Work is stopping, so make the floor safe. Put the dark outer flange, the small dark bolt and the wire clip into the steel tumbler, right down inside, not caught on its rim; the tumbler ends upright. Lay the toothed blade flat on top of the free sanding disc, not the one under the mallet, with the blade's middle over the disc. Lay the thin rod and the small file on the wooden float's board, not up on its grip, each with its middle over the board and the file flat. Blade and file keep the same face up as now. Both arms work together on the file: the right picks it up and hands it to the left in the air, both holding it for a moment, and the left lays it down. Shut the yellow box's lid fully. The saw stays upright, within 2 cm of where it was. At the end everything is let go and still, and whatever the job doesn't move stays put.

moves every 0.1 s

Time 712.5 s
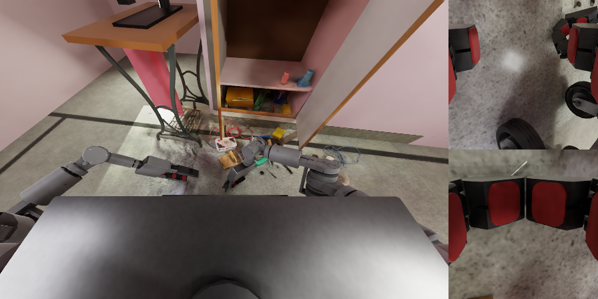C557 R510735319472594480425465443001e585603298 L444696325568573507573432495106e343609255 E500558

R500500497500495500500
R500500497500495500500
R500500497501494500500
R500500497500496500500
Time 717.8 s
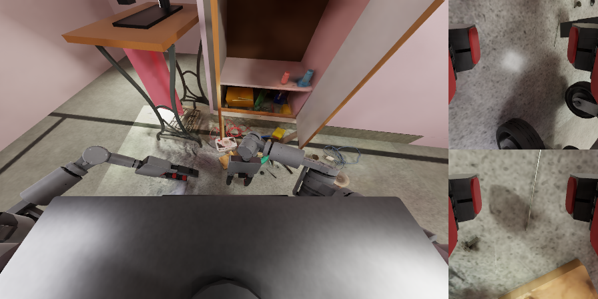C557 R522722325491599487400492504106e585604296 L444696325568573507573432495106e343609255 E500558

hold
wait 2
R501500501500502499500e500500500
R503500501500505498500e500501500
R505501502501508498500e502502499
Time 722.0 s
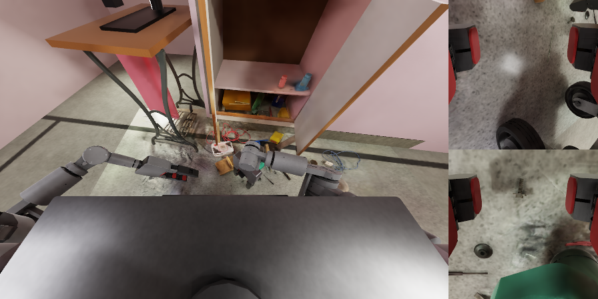C558 R538722326503600504436499577106e594607290 L450695321568573507573432495106e348608251 E500558

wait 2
R501503500500501500500
R503505501500502499500
R504506501500502499500
R503505501500502500500
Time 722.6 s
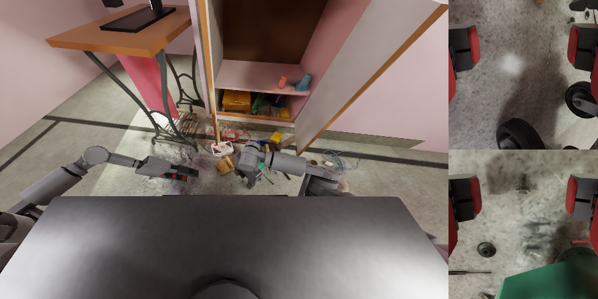C558 R532724325505600504438500578106e586608287 L442695319568573506573432495106e340608249 E500558

R502504501500502500500
R502504501500502500500
R502504501e503496505
R502504501500502500500e503495505
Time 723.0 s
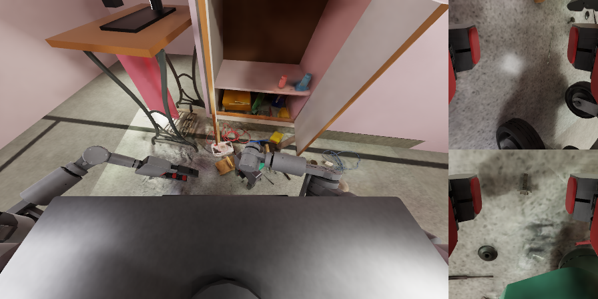C558 R533726325505600503440500580106e586608287 L442695319568573506573432495106e340608249 E500558

R503504501
R502504501500502500500
R502504501
R502503501
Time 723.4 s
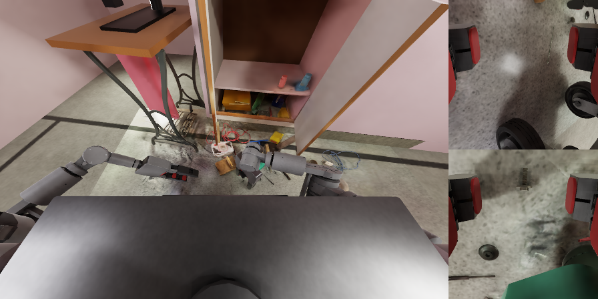C558 R534728326505600504442500582106e586608288 L442695319568573506573432495106e340608249 E500558

R501502500
R500503500
R501504500
R500504500e500496504
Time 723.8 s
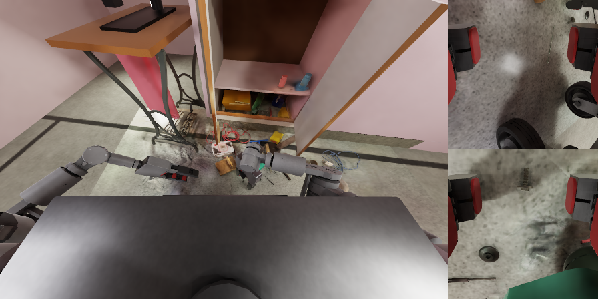C558 R534729325505600503442500582106e587608288 L442695319568573506573432495106e340608249 E500558

R500504500e500495504
R501502500
hold
hold
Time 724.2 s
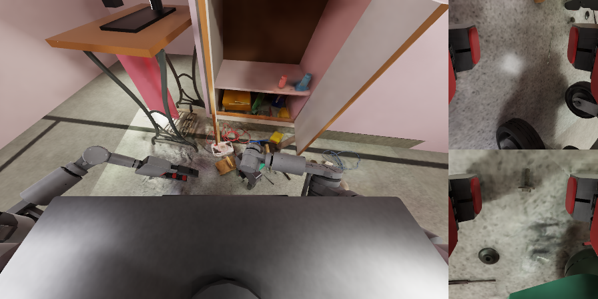C558 R534730325505600503442500582106e587607289 L442695319568573506573432495106e340608249 E500558

hold
R500501500
R500502500
R499502500
R499502500
R500502500
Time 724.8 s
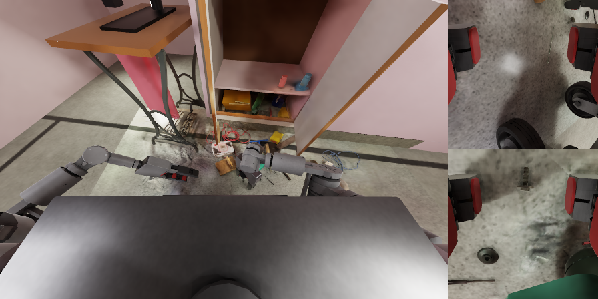C558 R534730326505600504442500582106e587607289 L442695319568573506573432495106e340608249 E500558

R500500500
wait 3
R500500500500500500488
R500500500500500500488
R500501500500500500487
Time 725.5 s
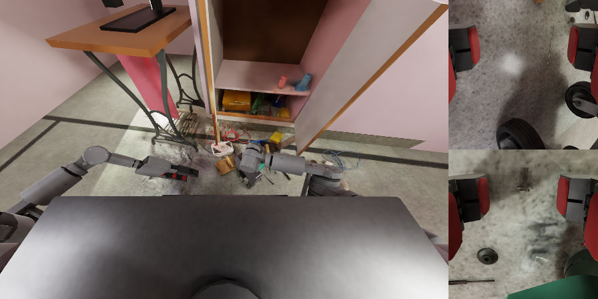C558 R534731326505600504442500582087e587607289 L442695319568573506573432495106e340608249 E500558

R500501500500500500491
R500501500500500500491
R500501500500500500482
R500502500
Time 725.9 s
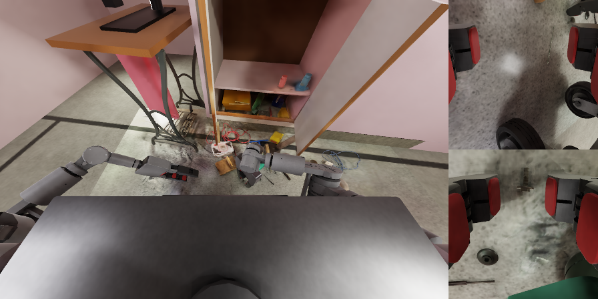C558 R534731326505600504442500582058e587607289 L442695319568573506573432495106e340608249 E500558

R500502500500500500482
R500501500500500500478e501496504
R500501500500500500519e501495505
R500502499500501500489
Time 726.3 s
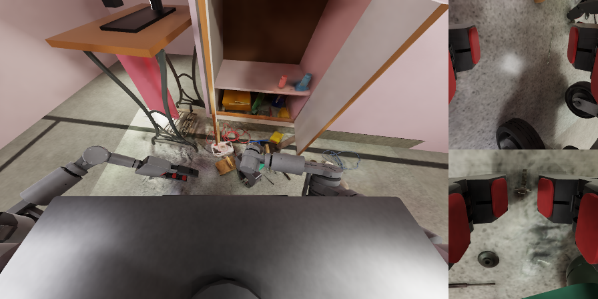C558 R534732325505600503442500582024e586606289 L442695319568573506573432495106e340608249 E500558

R500502501500500500483
R500502501500500500496
R500501500500500500491
R500500500
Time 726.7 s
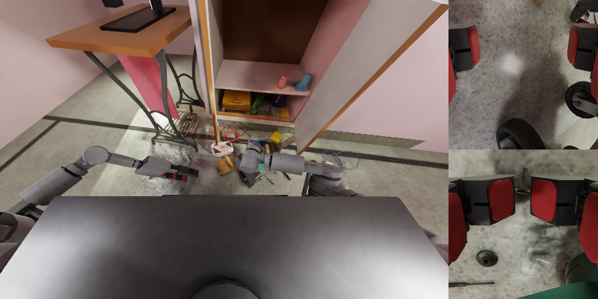C558 R535732326505600503442500582003e586606289 L442695319568573506573432495106e340608249 E500558

hold
hold
R500502500
R501504500
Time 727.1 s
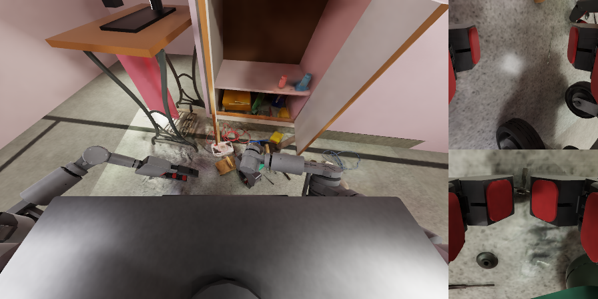C558 R534732325505600503442500582003e586606289 L442695319568573506573432495106e340608249 E500558

R500504500
R500500500
R500500500
hold
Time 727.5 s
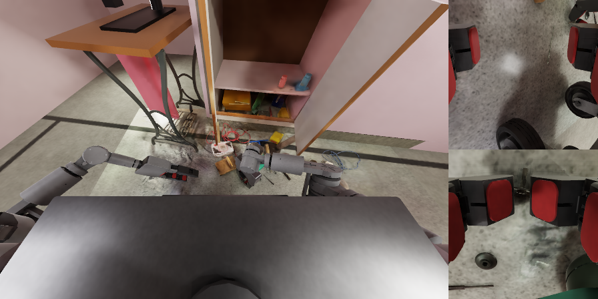C558 R534733326505600504442500582003e586606289 L442695319568573506573432495106e340608249 E500558

hold
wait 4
R500499500
R500497500
R500494500
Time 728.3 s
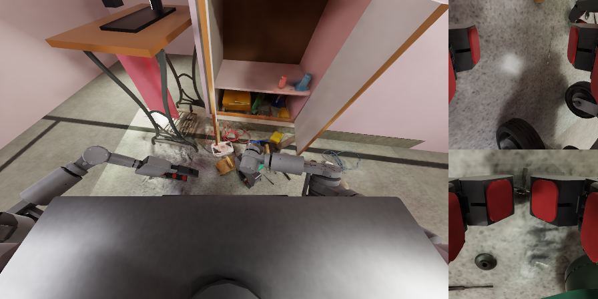C558 R534732325505600503442500581003e586606289 L442695319568573506573432495106e340608249 E500558

R500492500
R500488500
R500484501
R501480501
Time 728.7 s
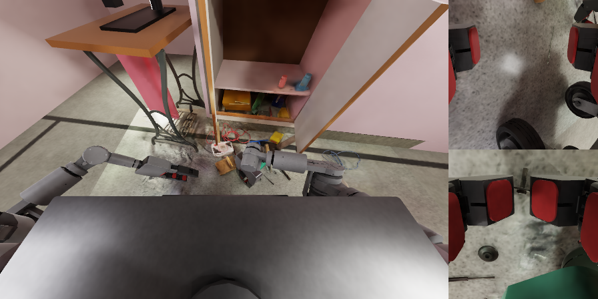C558 R534727325505600503442500581003e588605291 L442695319568573506573432495106e340608249 E500558

R500477500
R500486500
R501497501
hold
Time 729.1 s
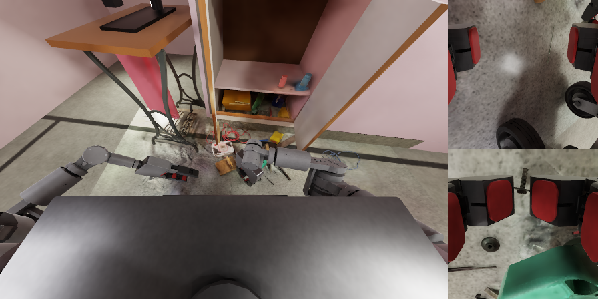C558 R534722326505600504442500581003e590603292 L442695319568573506573432495106e340608249 E500558

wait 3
R502500497e504502499
R509499489498498501498e512505498
R519498480496495501498e523508496
R529496474495493501498e532511493
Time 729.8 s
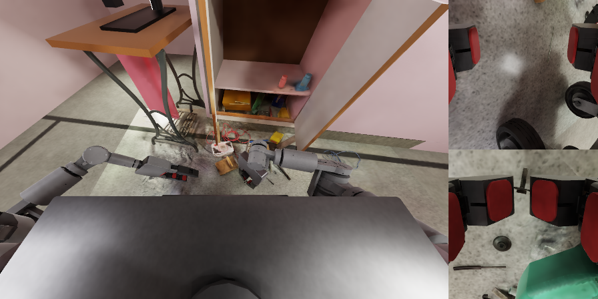C558 R539721320503600500438502578003e597606291 L442695319568573506573432495106e340608249 E500558

R534493472495492501498e538512489
R541489471495492501498e543512486
R544486473496491501498e545510483
R546484477498491501498e545508480
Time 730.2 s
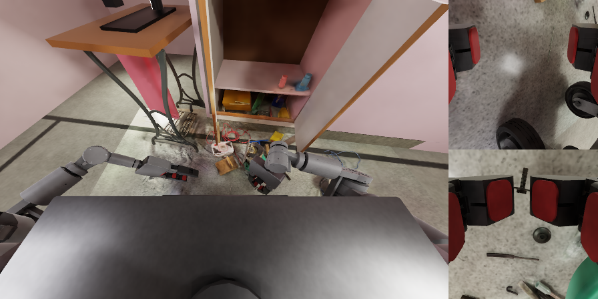C558 R553717309502600494429506571003e612610286 L442695319568573506573432495106e340608249 E500558

R546483480500492501498e543505479
R541484485501494500498e535502481
R533487490501495499498e525501486
R521493494500497499498e514500492
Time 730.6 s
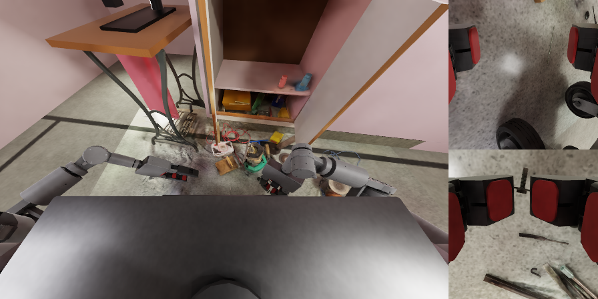C558 R571710302503600495422506563003e627611278 L442695319568573506573432495106e340608249 E500558

R508497498e505500497
hold
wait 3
R501501500e501500499
R505503501500498500498e504499499
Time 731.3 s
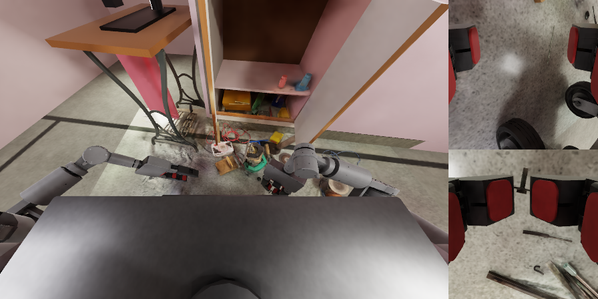C558 R572709302503600495422506562003e628611277 L442695319568573506573432495106e340608249 E500558

R510505503499496500498e507497499
R517506504498495500498e510495499
R522508505498493500498e514494498
R526509506498492500498e516492497
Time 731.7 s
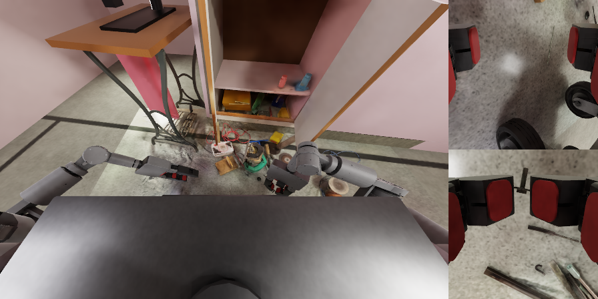C558 R580712303503600492416507554003e633609276 L442695319568573506573432495106e340608249 E500558

R531510508498492501498e518491496
R533510509498491501498e520490495
R537509510498490501498e520488496
R540508513498490502498e522486494
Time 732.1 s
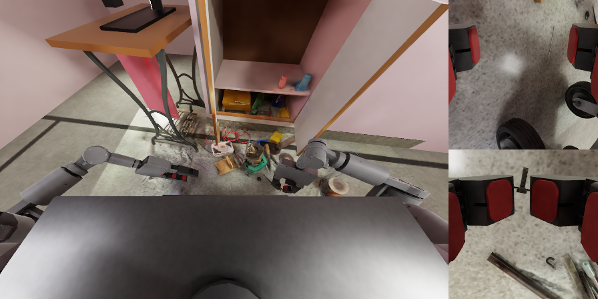C558 R594716307503599489409507541003e642604274 L442695319568573506573432495106e340608249 E500558

R542507513499490502498e522486493
R544506514500490502498e523485491
R548505516501490503498e523484489
R549503518502490503498e523483488
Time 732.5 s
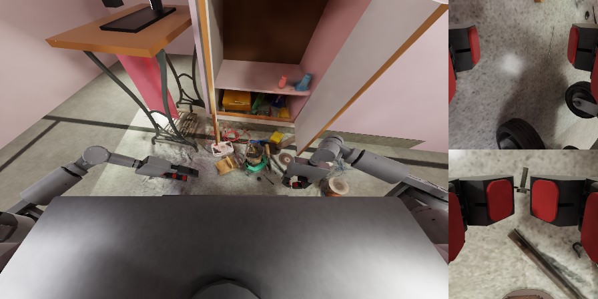C558 R613719314501599490403503526003e651598270 L442695319568573506573432495106e340608249 E500558

R551500518503491502498e521483488
R551498519504492502498e519484488
R551497518504492501498e518484488
R549495517504492500498e515485489
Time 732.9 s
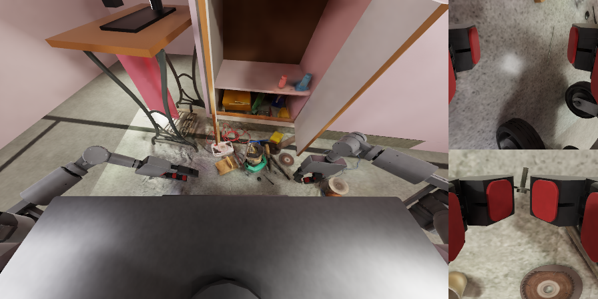C558 R632718320499600494401500515003e658592266 L442695319568573506573432495106e340608249 E500558

R548493516505493500498e515485488
R546493514505494500498e514486487
R542492513505495500498e511488489
R535493511504495499498e509490491
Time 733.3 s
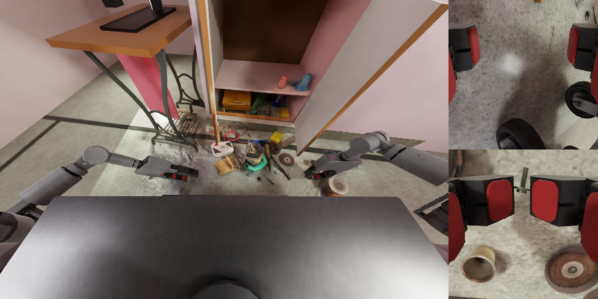C558 R652715327500600502400500504003e664586261 L442695319568573506573432495106e340608249 E500558

R529494508503496499498e506492493
R521494506503497499498e505494494
R512497503e503497496
R505499502e501499499
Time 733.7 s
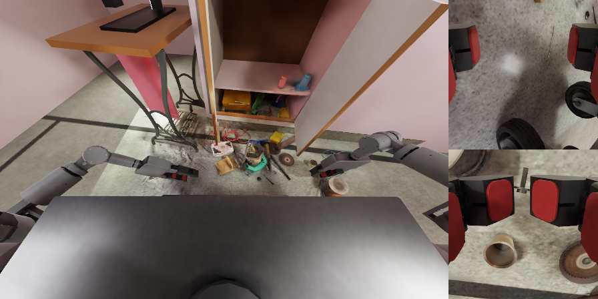C558 R660713329501600505400501500003e666583259 L442695319568573506573432495106e340608249 E500558

hold
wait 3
B505496500
B509494500
B512491501
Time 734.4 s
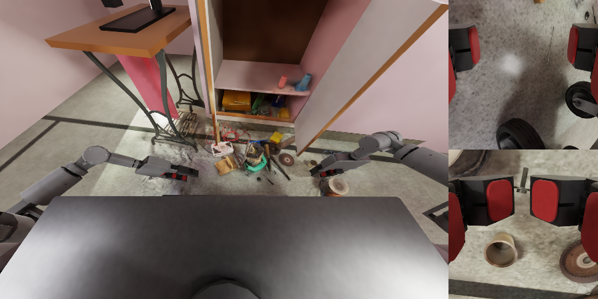C558 R660713330501600505400501500003e666583259 L442695320568573506573432495106e340608250 E500558

B515489500
B516489500
B516489500
B516489500
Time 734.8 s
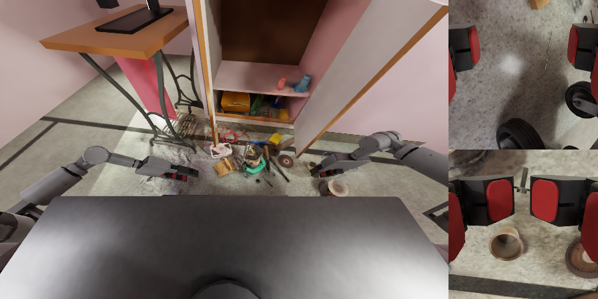C557 R663708334501600505400501500003e669578263 L445690323568573507573432495106e343604253 E500558

B516489500
B516489500
B516489500
B516489500
